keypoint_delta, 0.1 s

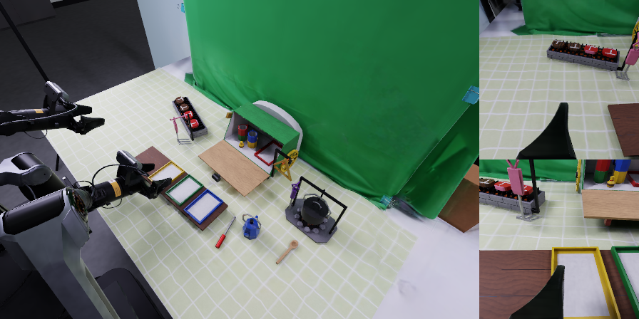R -246 619 483, 62 39 68, 74 -2 -67, 79. L -451 504 622, 60 44 67, 73 4 -68, 71. Camera 698, 0 75 66, 100 0 0

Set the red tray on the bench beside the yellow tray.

R532498500503500498498497506 L510487523489519495496520489
